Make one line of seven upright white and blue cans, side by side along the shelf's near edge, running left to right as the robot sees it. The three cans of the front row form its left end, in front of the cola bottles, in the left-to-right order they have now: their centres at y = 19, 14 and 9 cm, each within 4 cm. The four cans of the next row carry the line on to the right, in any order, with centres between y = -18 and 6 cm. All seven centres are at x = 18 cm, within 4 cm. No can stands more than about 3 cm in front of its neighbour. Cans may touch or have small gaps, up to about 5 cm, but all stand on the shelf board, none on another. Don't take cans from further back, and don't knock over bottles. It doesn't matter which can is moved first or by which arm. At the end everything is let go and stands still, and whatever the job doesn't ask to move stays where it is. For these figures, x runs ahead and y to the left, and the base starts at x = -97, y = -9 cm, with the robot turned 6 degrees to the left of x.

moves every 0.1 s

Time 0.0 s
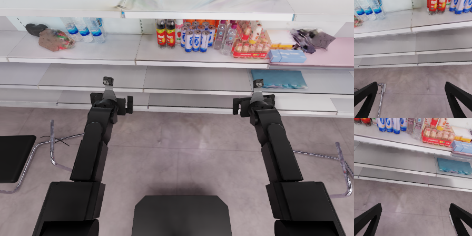C560 R569633349508553584599484501099e576609230 L435630350493552585599515500099e428609230

R500502485502500501460 L500502485501500499500
R497507469503499502460 L502501472503501498500
R498511470501499502474 L502504473
R499514467500499503494 L501503473502500498500
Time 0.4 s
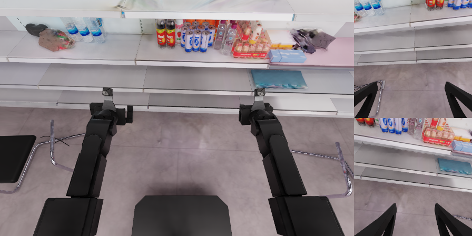C560 R568634341506550587599486501057e576609222 L435633340494552585599513499099e428609221

R500507467503499503500 L501496473505500497500
R501506459504499502500 L501497465505500497500
R501512465 L500504470
R501510467501500502500 L501500473502500498500
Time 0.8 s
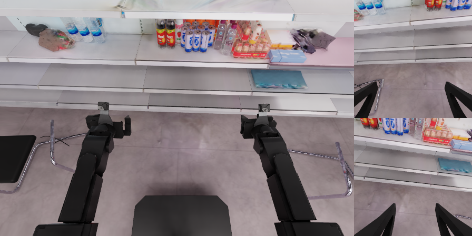C560 R568636330504545589599489501058e576608209 L435634328495549587599511500099e428608208

R501504467504499503500 L501495473505501497500
R501507459503499503500 L501498464505501497500
R501512465 L500505470
R501509468501500502500 L501501473502500498500
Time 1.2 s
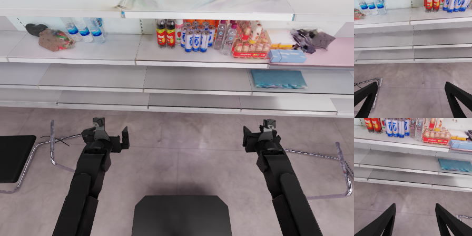C560 R568637318502540592600492501058e577605197 L435635316496545589600509500099e428605196

R500504467504499503500 L501495473505500497500
R500509457502499503500 L501499463504500497500
R501512464 L501505470
R501508468501500502500 L502502473502500497500
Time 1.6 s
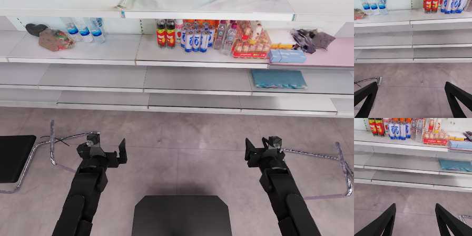C560 R568638306500535594600494502058e577601186 L435635305497542591600506500099e428600184

R500503467505499503500 L503496473505500496500
R500509461502499502500 L502501465502500497500
R501514464499500502500 L502505470501500498500
R501509474 L501500480502500498500
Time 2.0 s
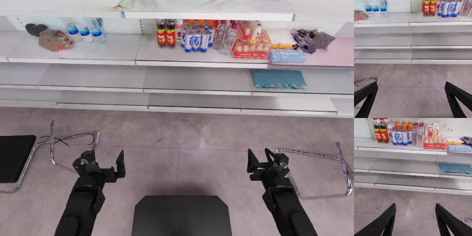C560 R568639296499529596600497502058e577597178 L435636293498539592600504500099e428595175

R501507478500500502500 L502498485503500497500
R500507478 L501498486502500498500
R501509479499500501500 L501502485
R501507483 L501499489502500498500
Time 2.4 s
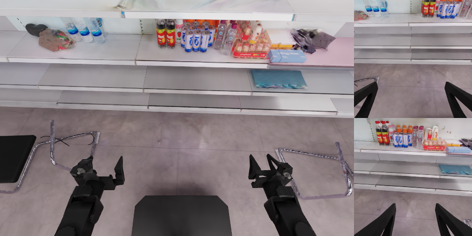C560 R568639291498526597600498503058e577595174 L435636288499537593600502500099e429593171

R501508485499500501500 L502498492502500498500
R500506486 L501500492
R500507485498500502500 L501499492502499499500
R500508484 L501498492
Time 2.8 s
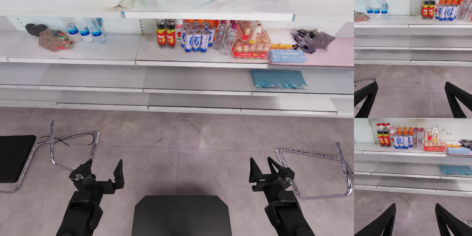C560 R568639288497524597600499503058e577593172 L436636285499536593600502500099e429591168

R501507486499500501500 L501500493
R501507490 L501499496
R501508492 L501498499
R501508492 L501498499
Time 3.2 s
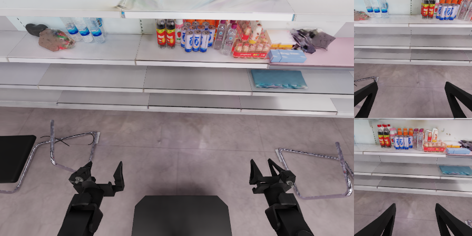C560 R568639287497523597600499503058e577593171 L436636284499536593600501500099e429590167

R501507492 L501498499
R500507492
R500506494
R500503497
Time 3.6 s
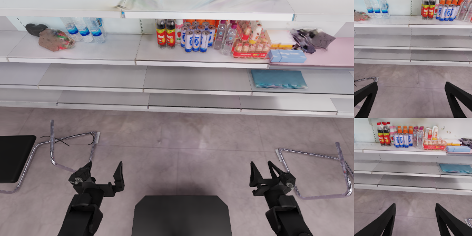C560 R568640285497524597600499503058e577592170 L436636284499535594600501501099e430590167

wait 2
B505502500
B509504500
B514505500
B517507500
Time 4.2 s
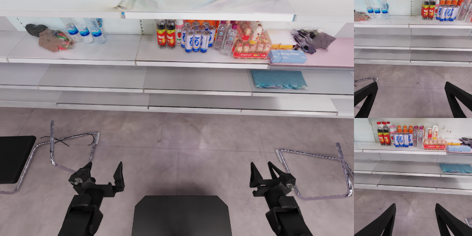C560 R568640285497525597600500503058e576592171 L436636284499535594600501501099e430590167

B519507499
B519508499
B519508500
B519508500
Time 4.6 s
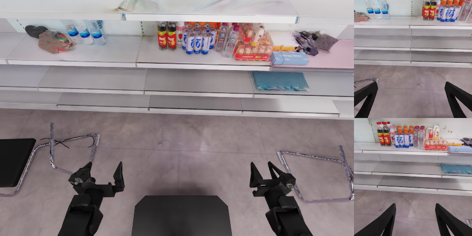C559 R570638289498525597600500503058e577589175 L437633289500535594600501500099e431587172

B519508500
B519508499
B519508499
B519508499
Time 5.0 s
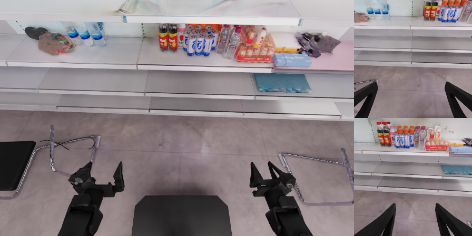C559 R574639288498525597600500503058e582590173 L442634288500535594600501500099e435588171

B519508500
B519508499
B519507499
B519507499
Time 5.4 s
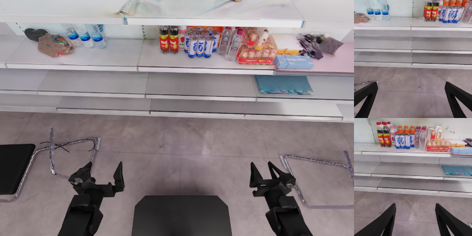C559 R573636290498525597600500503058e581588175 L440632290500535594600501500099e434586173

B519507499
B519508499
B519508499
B520508499
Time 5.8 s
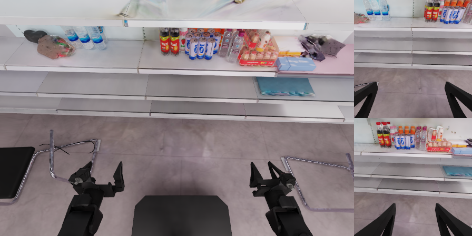C559 R570637287498525597600500502058e576589172 L437633287500535594600501500099e430587170

B520508500
B520508500
B519508499
B519508499
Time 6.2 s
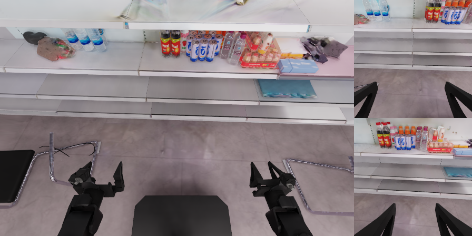C559 R573638288497525597600500503058e582589173 L440633286499535594600501501099e435587169

B519508499
B519508499
B519508499
B519508500
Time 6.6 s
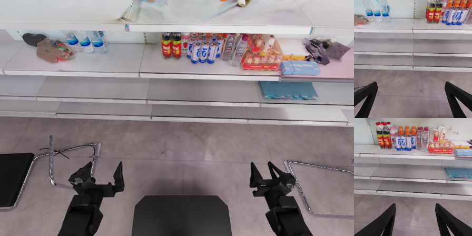C560 R571639287497525597600500503058e579590172 L438634285499535594600501501099e432588169

B519508499
B519508499
B519508500
B519508499
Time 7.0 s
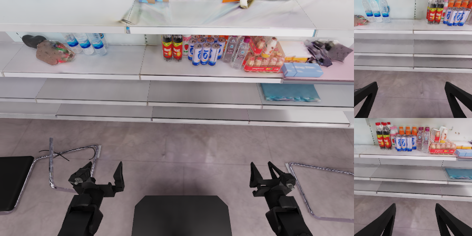C560 R572637285497525597600500503058e580589170 L440633284499535594600501501099e434587167

B519507499
B519507500
B519507500
B519508499
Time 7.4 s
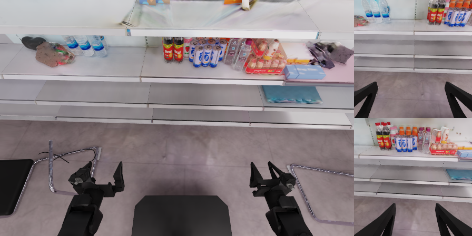C560 R571639285497525597600500503058e579591170 L439634284499535594600501501099e433589167

B519508499
B519508499
B519508499
B519508499
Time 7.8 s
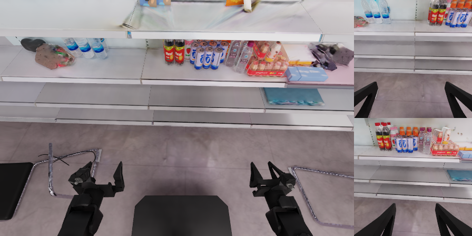C559 R573639288497525597600500503058e581591173 L441635286499535594600501501099e435589169

B519508499
B519508500
B519508499
B519508499
